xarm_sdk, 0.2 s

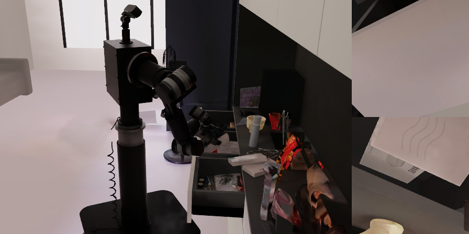R 510 -61 -32, 70 -55 -47, -67 -72 -16, 60, tips -107 -48 142, -135 -142 131, -100 -150 131, -68 -159 128. L 483 415 -83, 91 29 -30, 29 -96 -4, 114, tips -112 41 144, -161 174 130, -135 196 130, -109 215 121. Base. Camera -485 -1761 821, 36 87 -34, 92 -39 0
right.set_servo_cartesian([510.0, -60.5, -32.5, -160.5, -60.4, -60.2])
right.set_gripper_position(448)
right.move_thumb(-106.9, -47.9, 141.6)
right.move_index(-135.0, -142.3, 130.9)
right.move_middle(-100.1, -149.9, 131.3)
right.move_ring(-67.8, -158.6, 128.5)
left.set_servo_cartesian([483.5, 415.0, -83.2, -172.7, -72.4, 9.9])
left.set_gripper_position(850)
left.move_thumb(-111.6, 41.1, 144.2)
left.move_index(-160.7, 174.1, 129.9)
left.move_middle(-135.4, 195.9, 129.6)
left.move_ring(-109.1, 215.3, 121.4)
base.move(0.0, 0.0, 0.0)

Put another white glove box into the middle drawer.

right.set_servo_cartesian([510.7, -59.9, -32.1, -159.9, -59.9, -60.6])
right.set_gripper_position(737)
right.move_thumb(-109.6, -46.4, 142.0)
right.move_index(-151.5, -162.4, 134.9)
right.move_middle(-123.5, -180.0, 134.0)
right.move_ring(-96.7, -197.9, 127.5)
left.set_servo_cartesian([483.6, 415.0, -83.2, -172.7, -72.3, 9.9])
left.move_thumb(-111.7, 41.4, 144.1)
left.move_index(-160.5, 173.9, 130.0)
left.move_middle(-135.2, 195.7, 129.7)
left.move_ring(-108.6, 214.6, 121.7)
